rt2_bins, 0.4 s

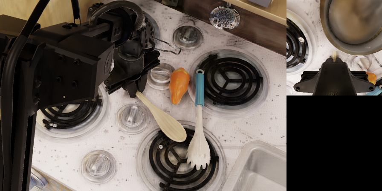R 363 72 12, 1 0 -100, 91 -41 1, 7. Camera 15 -145 632, 47 27 -84, 50 -87 0

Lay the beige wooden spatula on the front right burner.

0 130 125 143 123 132 108 255
